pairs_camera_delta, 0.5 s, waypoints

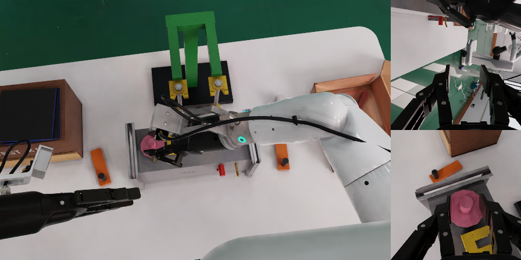R -99 30 853, -70 12 71, 18 -92 34, 39. L -121 125 703, 87 -6 49, 43 -41 -80, 43. Camera 980, 0 -34 -94

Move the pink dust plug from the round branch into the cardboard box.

R: position x=+1 y=-1 z=+0 rotation rx=+0.1 ry=-0.3 rz=+0.0 grip=-39 | L: position x=+0 y=+0 z=+0 grip=+1
